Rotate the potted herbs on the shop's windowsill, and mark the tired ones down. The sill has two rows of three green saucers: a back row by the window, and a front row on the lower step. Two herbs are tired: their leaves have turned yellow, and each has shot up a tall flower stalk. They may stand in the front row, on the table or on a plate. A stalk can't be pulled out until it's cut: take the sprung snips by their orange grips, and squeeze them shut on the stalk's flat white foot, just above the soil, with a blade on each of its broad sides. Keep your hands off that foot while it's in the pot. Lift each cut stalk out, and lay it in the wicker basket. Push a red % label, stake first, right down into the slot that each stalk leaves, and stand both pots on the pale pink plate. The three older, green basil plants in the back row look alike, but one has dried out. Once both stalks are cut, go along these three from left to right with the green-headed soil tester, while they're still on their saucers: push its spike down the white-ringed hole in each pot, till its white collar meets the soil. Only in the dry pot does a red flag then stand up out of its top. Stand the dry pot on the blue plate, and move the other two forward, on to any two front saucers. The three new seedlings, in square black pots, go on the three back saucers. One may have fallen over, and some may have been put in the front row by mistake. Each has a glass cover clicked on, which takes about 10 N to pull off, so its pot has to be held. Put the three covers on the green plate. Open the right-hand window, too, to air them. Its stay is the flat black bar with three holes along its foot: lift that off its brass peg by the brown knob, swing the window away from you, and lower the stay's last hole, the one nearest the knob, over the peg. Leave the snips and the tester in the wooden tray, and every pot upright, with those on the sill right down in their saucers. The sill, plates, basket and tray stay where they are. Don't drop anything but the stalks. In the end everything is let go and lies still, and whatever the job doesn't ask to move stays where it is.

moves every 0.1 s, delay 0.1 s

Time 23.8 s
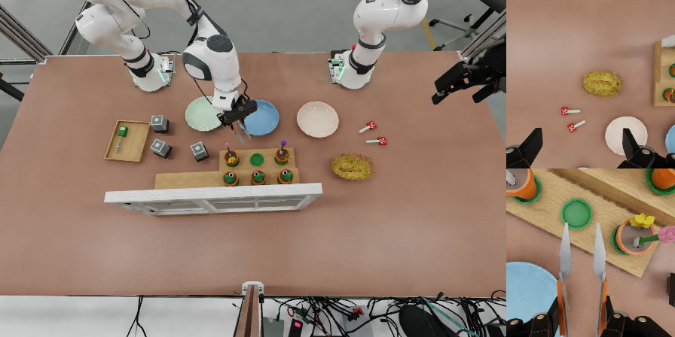C570 R480699367505599488414498449049e389573430 L611609328502600500400502498088e621564444

R547512499504490500500
R546512499503490500500
R542515499503490500500
R536517499502490500500
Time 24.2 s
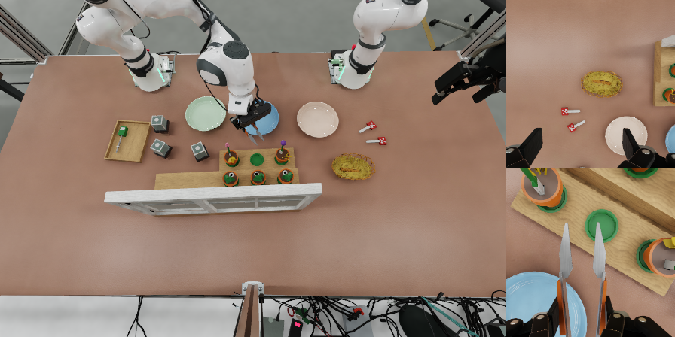C570 R491702366506599490418499443049e396579424 L611609328502600500400502498088e621564444

R529518499502491500500
R524516500501492500500
R519513500501492501500
R515510501500493501500
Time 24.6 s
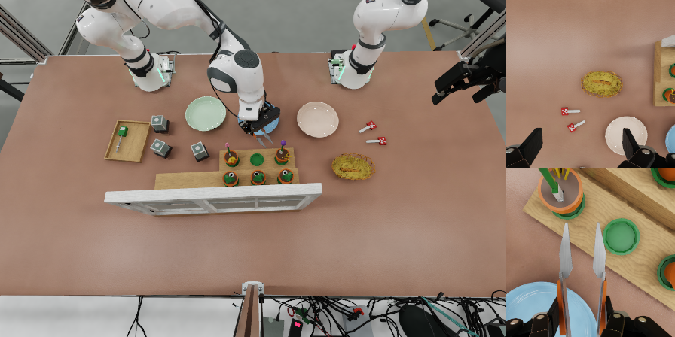C570 R498707365506599492421500439049e401584420 L611609328502600500400502498088e621564444

R513509502500493501500
R511508503500494500500
R510509503500494500500
R510509503500494500500
